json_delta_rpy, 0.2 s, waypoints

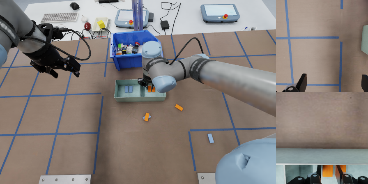R 565 -55 31, -1 0 -100, -2 -100 0, 29. L 509 294 275, 0 0 -100, -2 -100 0, 89. Camera 226 -14 696, 42 4 -91, -2 -100 -5

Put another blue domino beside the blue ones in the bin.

{"right": {"position": {"x": -6.3, "y": -6.8, "z": 55.1}, "rotation": {"roll": 0.1, "pitch": -0.2, "yaw": 0.0}, "grip": 0.34}, "left": {"position": {"x": 0.2, "y": 0.2, "z": 0.2}, "grip": 1.00}}
